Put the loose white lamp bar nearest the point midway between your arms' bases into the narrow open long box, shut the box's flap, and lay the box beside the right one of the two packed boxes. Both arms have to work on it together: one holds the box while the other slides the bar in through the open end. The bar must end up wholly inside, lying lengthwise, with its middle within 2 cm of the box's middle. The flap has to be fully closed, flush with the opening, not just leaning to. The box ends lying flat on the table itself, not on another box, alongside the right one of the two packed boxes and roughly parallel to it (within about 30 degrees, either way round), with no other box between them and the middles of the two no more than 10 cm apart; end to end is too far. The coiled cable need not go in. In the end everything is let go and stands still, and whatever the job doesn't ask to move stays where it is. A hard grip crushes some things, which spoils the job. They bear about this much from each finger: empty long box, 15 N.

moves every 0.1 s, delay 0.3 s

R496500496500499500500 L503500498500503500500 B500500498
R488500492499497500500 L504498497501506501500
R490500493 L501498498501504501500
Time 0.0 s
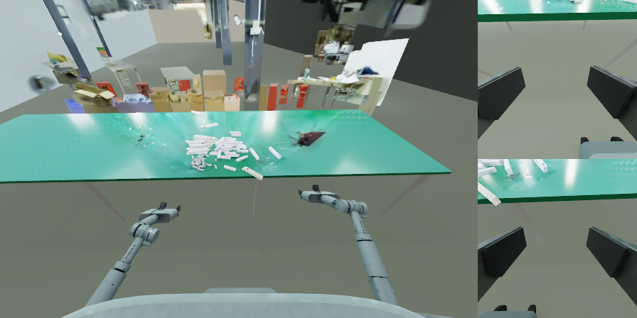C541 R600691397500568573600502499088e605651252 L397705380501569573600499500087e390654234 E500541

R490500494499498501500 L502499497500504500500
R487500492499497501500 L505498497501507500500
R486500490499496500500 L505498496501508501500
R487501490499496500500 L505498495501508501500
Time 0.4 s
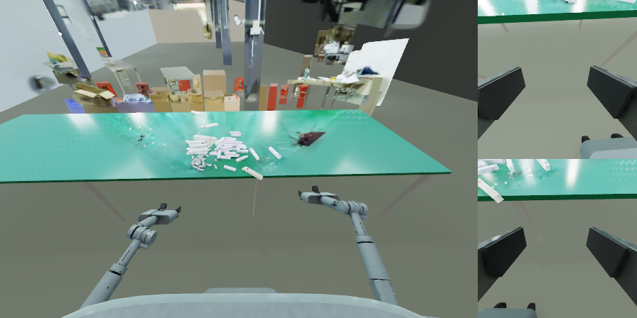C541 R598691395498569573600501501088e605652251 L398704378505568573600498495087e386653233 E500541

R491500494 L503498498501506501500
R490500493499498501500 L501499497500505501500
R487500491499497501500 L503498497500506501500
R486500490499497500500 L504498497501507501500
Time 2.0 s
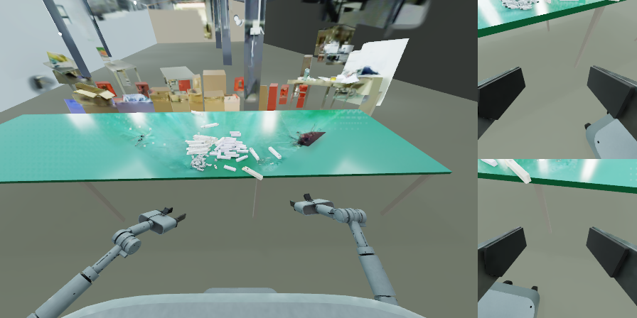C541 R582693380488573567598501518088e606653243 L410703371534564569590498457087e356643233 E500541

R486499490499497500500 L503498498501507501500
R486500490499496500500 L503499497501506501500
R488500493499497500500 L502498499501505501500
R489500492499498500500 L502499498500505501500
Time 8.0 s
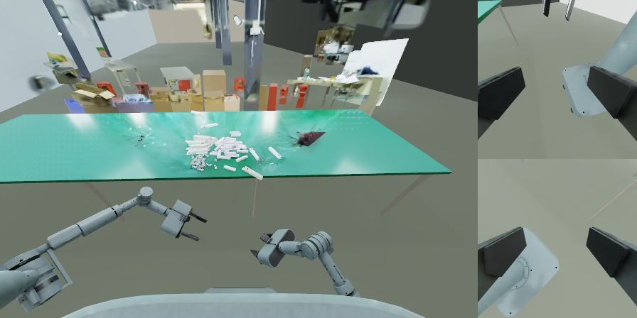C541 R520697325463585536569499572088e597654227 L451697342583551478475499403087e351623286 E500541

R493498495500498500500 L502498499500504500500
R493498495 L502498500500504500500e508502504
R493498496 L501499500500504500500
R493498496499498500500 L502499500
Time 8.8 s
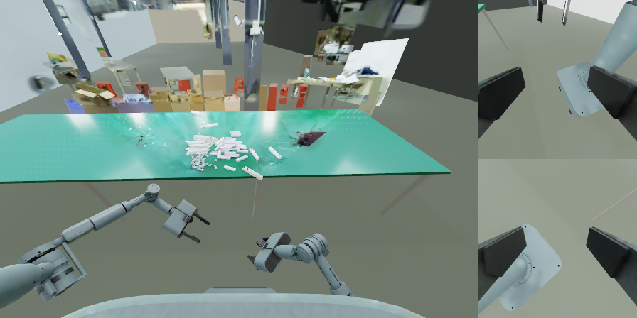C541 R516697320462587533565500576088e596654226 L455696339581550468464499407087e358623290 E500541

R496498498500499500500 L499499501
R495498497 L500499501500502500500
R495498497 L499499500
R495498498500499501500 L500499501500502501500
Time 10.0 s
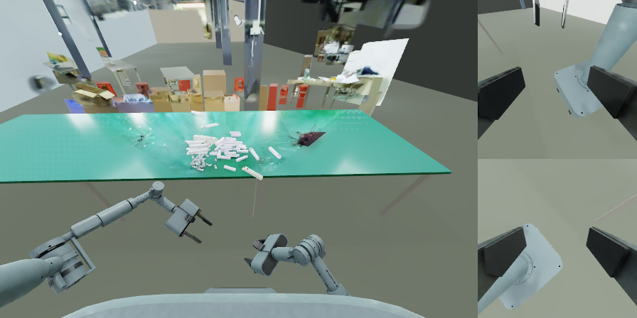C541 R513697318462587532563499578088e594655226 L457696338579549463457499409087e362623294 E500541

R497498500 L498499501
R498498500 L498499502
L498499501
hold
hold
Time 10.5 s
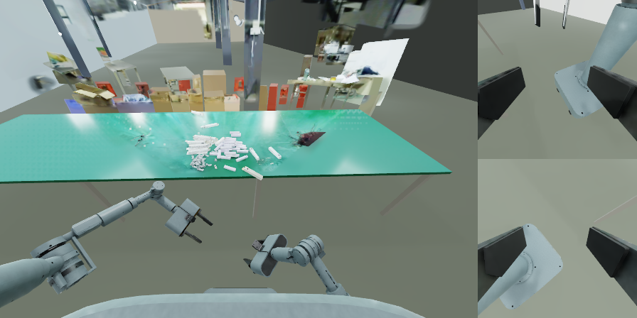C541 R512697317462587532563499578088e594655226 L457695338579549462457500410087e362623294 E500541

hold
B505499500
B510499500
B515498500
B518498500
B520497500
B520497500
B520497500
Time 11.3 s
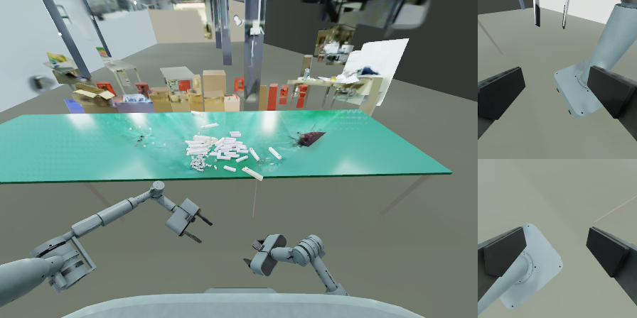C541 R512697318462587532563499578088e594655227 L457695339579549462457500410087e362623295 E500541

B520497500
B520497500
B520497500
B520497500
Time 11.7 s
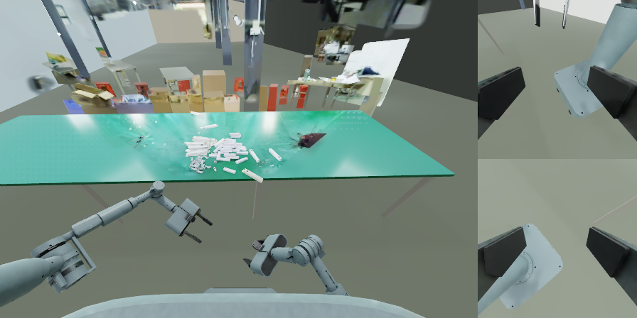C541 R513696315462587532563499578088e594654224 L458694336578549462456500410087e363622293 E500541

B520497500
B520497500
B520497500
B520497500
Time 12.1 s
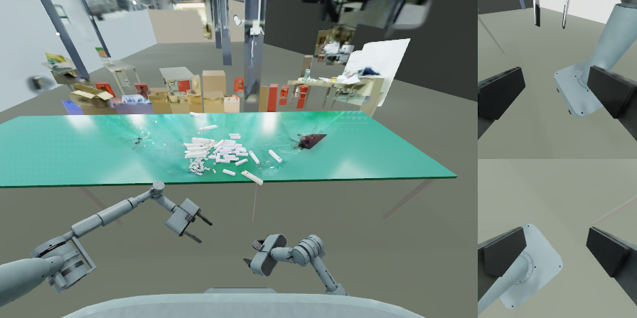C540 R515695317461587531561499579088e599652227 L460693337579549463458500409087e366621291 E500541

B520498500
B520498500
B520498500
B520497500
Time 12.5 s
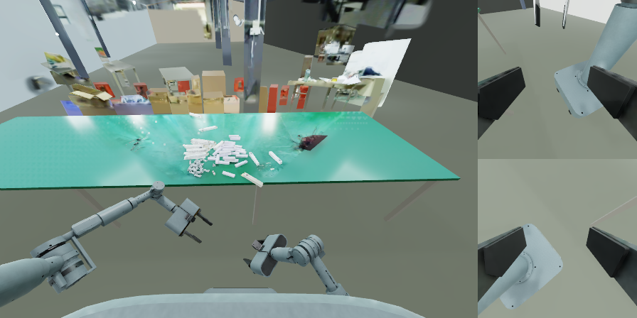C540 R514697317461587531562499579088e597654228 L459695338579549463458500409087e365622292 E500541

B519497500
B519497500
B519497500
B520497500
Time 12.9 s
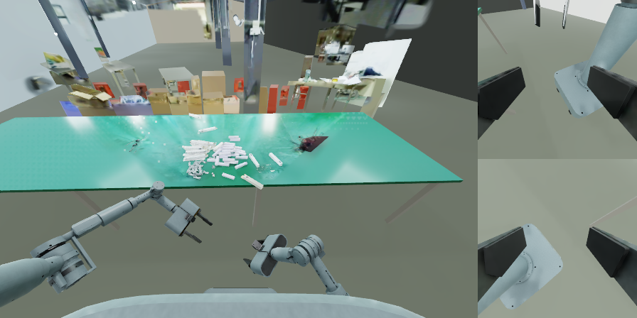C541 R515697315462587532563499578088e597654224 L460695335579549462457500410087e365622291 E500541

B520497500
B520497500
B520497500
B520497500
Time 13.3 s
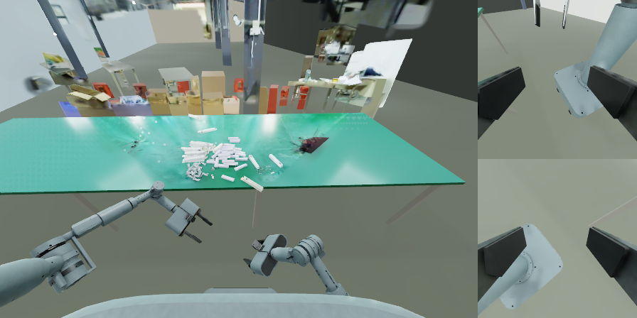C541 R512700319461587532562499578088e595657228 L457698339579549462457500410087e363625295 E500541

B520497500
B520497500
B520497500
B520497500
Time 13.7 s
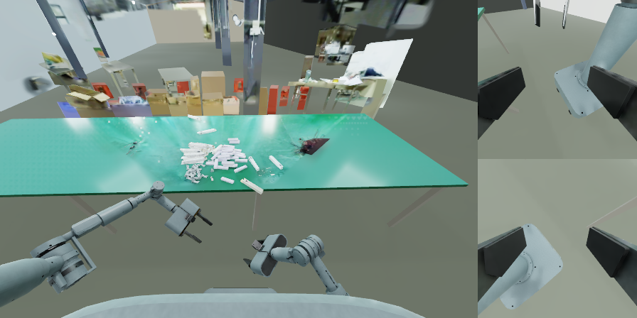C541 R513695318462587532563499577088e594652227 L458693339578549462456500410087e363620296 E500541

B520497500
B520497500
B520497500
B520497500
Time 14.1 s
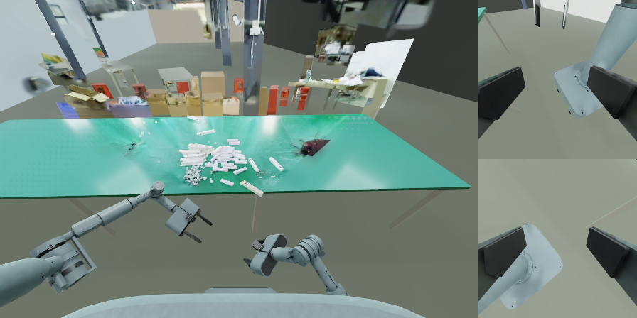C540 R514697317462587532563499578088e596655226 L459695338579549462457500410087e365623294 E500541

B520498500
B520498500
B520498500
B520497500
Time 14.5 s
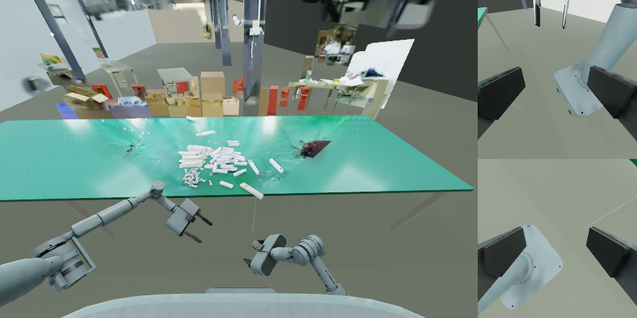C540 R514695318461587531562499578088e597652228 L459693338579549463458500409087e365621294 E500541

B520497500
B520497500
B519497500
B519497500
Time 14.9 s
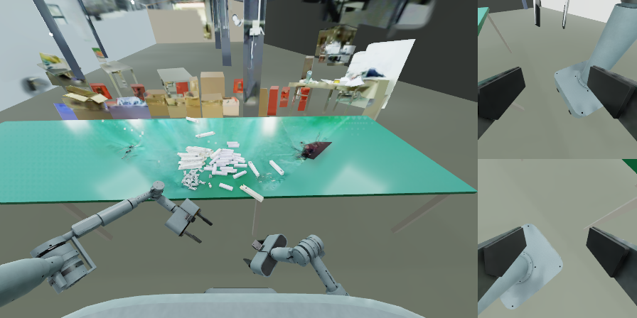C541 R515702314462587532562499578088e597660223 L460700335579549462457500410087e365628291 E500541

B519497500
B520497500
B520497500
B520497500
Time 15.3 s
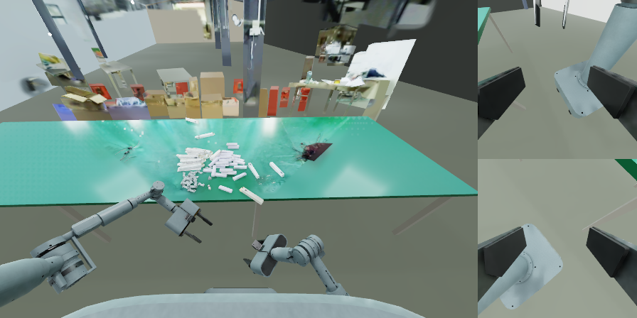C541 R510700312462587532563499578088e591657221 L455698333579549462457500410087e360625290 E500541

B520497500
B520497500
B520497500
B520497500
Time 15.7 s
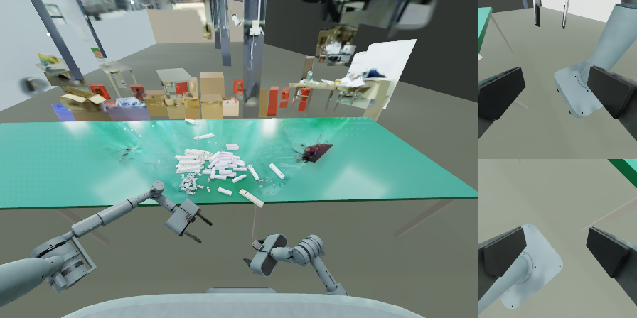C541 R511697315462587532563499578088e593654224 L456695336579549462457500410087e362622292 E500541

B520497500
B520497500
B520497500
B520497500
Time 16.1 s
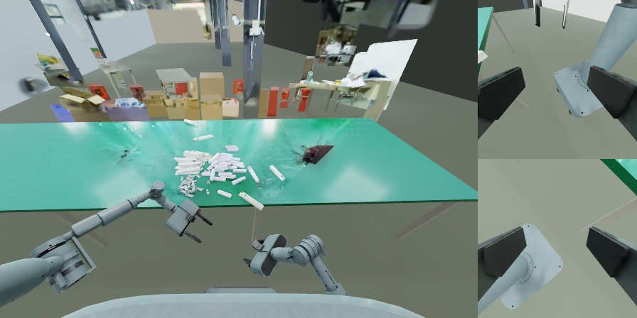C541 R515701320461587531562499579088e598658230 L459699340579549463458500409087e365627295 E500541

B520498500
B520498500
B520497500
B520497500
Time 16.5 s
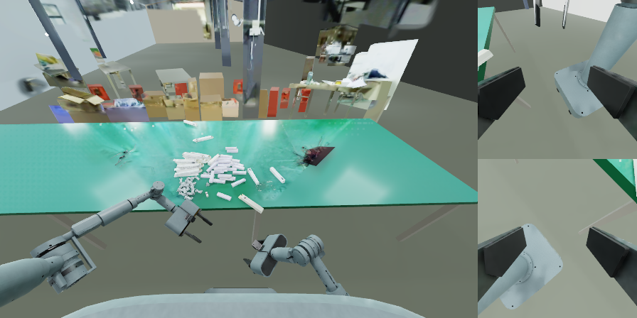C541 R514698316462587532563499578088e596655225 L459696337579549462457500410087e365623292 E500541

B520497500
B520497500
B520497500
B520497500
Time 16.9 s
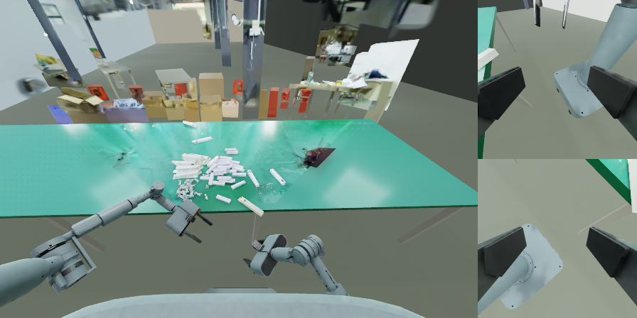C541 R517696317461587532562499578088e599653226 L462694338579549462457500410087e367622293 E500541

B519497500
B519497500
B519497500
B520497500
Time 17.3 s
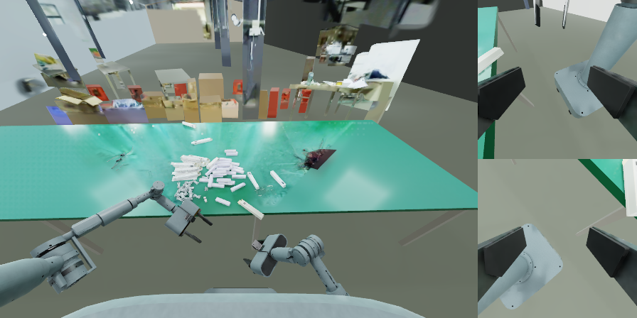C541 R514694312462587532563499578088e596651221 L459692333579549462457500410087e364619289 E500541

B520497500
B520497500
B520498500
B520498500
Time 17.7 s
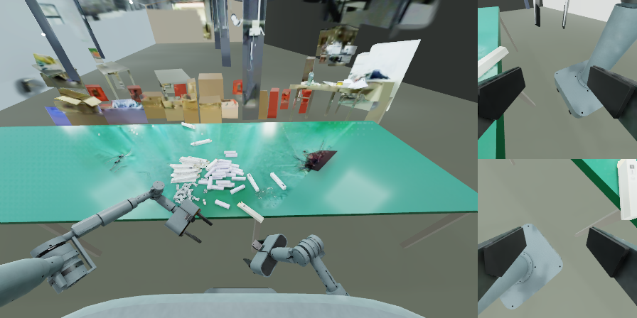C541 R515699314462587532563499578088e597656223 L460697335579549462457500410087e365624291 E500541

B520498500
B520497500
B520497500
B520497500
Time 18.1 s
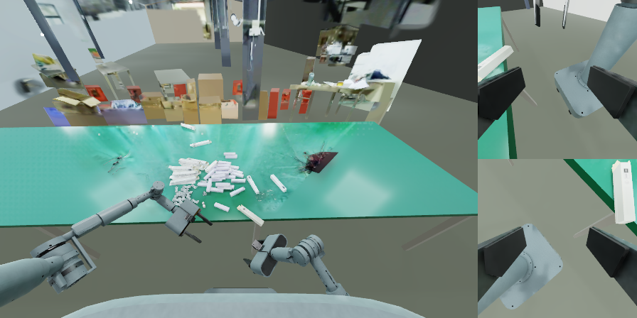C541 R514700313462587532563499578088e596657222 L459698334579549462457500410087e364625290 E500541

B520497500
B520497500
B520497500
B520497500
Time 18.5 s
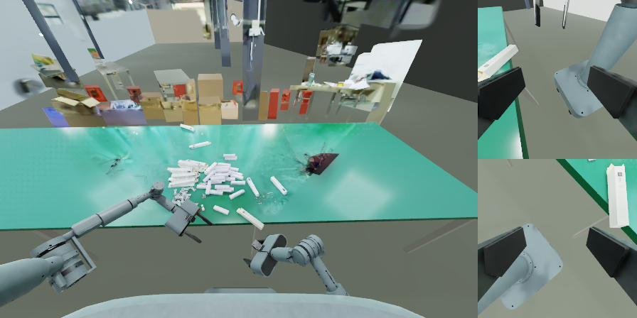C541 R515701316462587532563499578088e597658226 L460699337579549462457500410087e365627293 E500541

B520497500
B520497500
B520497500
B519497500
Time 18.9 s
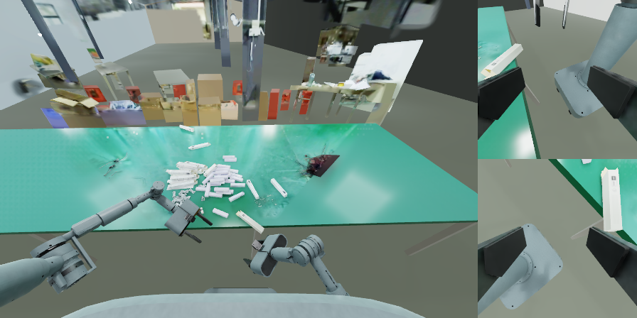C541 R514697317462587532563499578088e596654226 L459695338579549462457500410087e364622294 E500541

B519497500
B519497500
B520497500
B520497500
